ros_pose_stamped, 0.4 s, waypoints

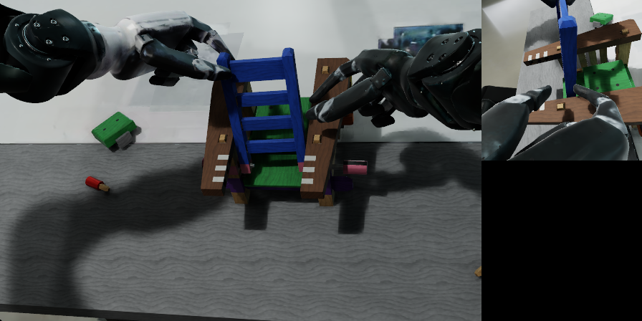R 469 -75 169, -14 85 -51, 96 -2 -29, 25, tips 2 90 173, 5 138 185, -7 91 119, -28 92 121, -46 95 119. L 485 15 215, -10 -87 -48, 98 0 -21, 13, tips 14 109 162, 16 147 169, 22 103 108, 41 105 108, 58 110 105. Camera -27 -184 720, 58 25 -77, 16 -97 -19
right_pose: {position: {x: 0.4692, y: -0.0753, z: 0.1686}, orientation: {x: -0.670, y: -0.554, z: -0.251, w: 0.426}}
right_gripper: {position: 0.0247}
right_thumb: {thumb_x: 0.0025, thumb_y: 0.0895, thumb_z: 0.1726}
right_index: {index_x: 0.0049, index_y: 0.1379, index_z: 0.1849}
right_middle: {middle_x: -0.0074, middle_y: 0.0906, middle_z: 0.1191}
right_ring: {ring_x: -0.0275, ring_y: 0.0923, ring_z: 0.1215}
right_little: {little_x: -0.0459, little_y: 0.0950, little_z: 0.1193}
left_pose: {position: {x: 0.4852, y: 0.0150, z: 0.2146}, orientation: {x: 0.570, y: 0.645, z: -0.418, w: 0.292}}
left_gripper: {position: 0.0127}
left_thumb: {thumb_x: 0.0136, thumb_y: 0.1085, thumb_z: 0.1624}
left_index: {index_x: 0.0160, index_y: 0.1473, index_z: 0.1689}
left_middle: {middle_x: 0.0217, middle_y: 0.1028, middle_z: 0.1079}
left_ring: {ring_x: 0.0413, ring_y: 0.1054, ring_z: 0.1084}
left_little: {little_x: 0.0579, little_y: 0.1099, little_z: 0.1046}

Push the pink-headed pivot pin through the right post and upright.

right_pose: {position: {x: 0.4708, y: -0.1092, z: 0.1619}, orientation: {x: -0.686, y: -0.480, z: -0.216, w: 0.501}}
right_gripper: {position: 0.0018}
right_thumb: {thumb_x: 0.0026, thumb_y: 0.0954, thumb_z: 0.1706}
right_index: {index_x: 0.0055, index_y: 0.1252, index_z: 0.1810}
right_middle: {middle_x: -0.0073, middle_y: 0.0906, middle_z: 0.1191}
left_pose: {position: {x: 0.4852, y: 0.0150, z: 0.2146}, orientation: {x: 0.573, y: 0.644, z: -0.415, w: 0.290}}
left_gripper: {position: 0.0000}
left_index: {index_x: 0.0160, index_y: 0.1470, index_z: 0.1688}
